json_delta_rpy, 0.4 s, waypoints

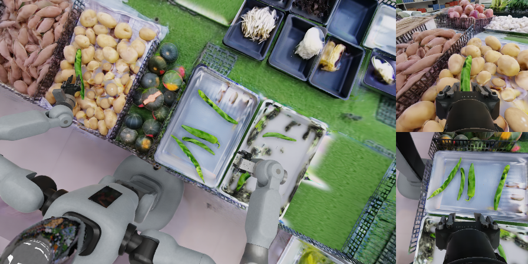R 424 -401 184, 2 30 -95, 99 10 5, 51. L 445 531 67, 68 44 -59, 51 -86 -5, 33. Camera 392 -215 1354, 6 2 -100, 44 -90 0

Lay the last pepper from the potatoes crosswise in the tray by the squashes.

{"right": {"position": {"x": 0.1, "y": -0.1, "z": 0.2}}, "left": {"position": {"x": 16.3, "y": 10.6, "z": -36.2}, "rotation": {"roll": -0.6, "pitch": -0.3, "yaw": 0.1}, "grip": 0.51}}
